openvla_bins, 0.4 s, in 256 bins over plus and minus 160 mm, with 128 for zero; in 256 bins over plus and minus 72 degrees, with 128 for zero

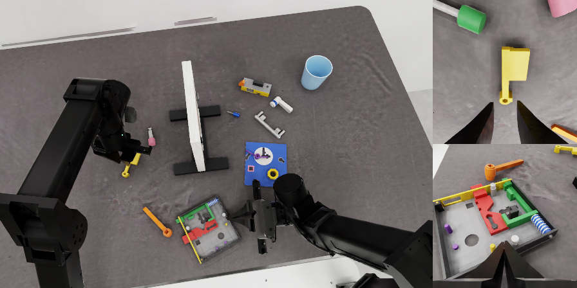R 37 188 699, -87 21 45, -4 -93 36, 0. L -245 45 726, -5 58 82, 97 21 -9, 23. Camera 747, -1 -35 -94

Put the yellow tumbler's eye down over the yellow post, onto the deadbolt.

128 128 128 128 128 128 0 128 128 129 128 128 128 70
